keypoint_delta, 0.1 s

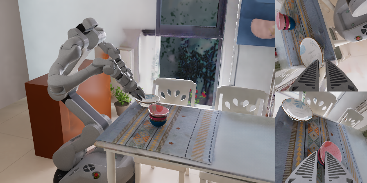R 33 659 1680, 60 73 31, 79 -49 -37, 23. L -38 729 2100, 49 79 -38, -59 62 52, 21. Camera 856, 0 34 94, 100 0 0

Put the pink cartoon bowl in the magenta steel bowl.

R498499500495503504502499500 L500500500497503502503497498
